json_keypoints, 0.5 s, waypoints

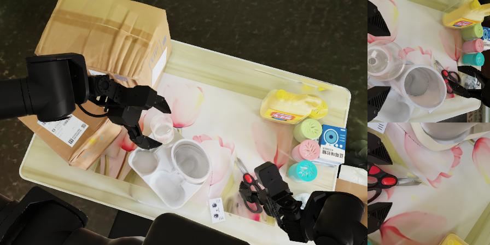R 287 -141 55, 30 31 -90, 74 -68 1, 66. L 318 154 183, 5 -58 -81, -100 -9 -1, 84. Camera 149 34 1055, 23 8 -97, 34 -94 0
{"right": {"points": [251.0, -178.5, 162.8, 255.4, -111.5, 54.3, 319.0, -170.1, 55.2]}, "left": {"points": [311.3, 223.6, 280.7, 265.9, 149.7, 182.7, 369.8, 158.7, 183.3]}}

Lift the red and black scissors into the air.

{"right": {"points": [257.1, -165.3, 124.3, 277.5, -113.9, 15.8, 307.8, -142.2, 16.0]}, "left": {"points": [308.6, 248.8, 364.9, 261.3, 175.0, 266.8, 368.6, 184.3, 267.2]}}
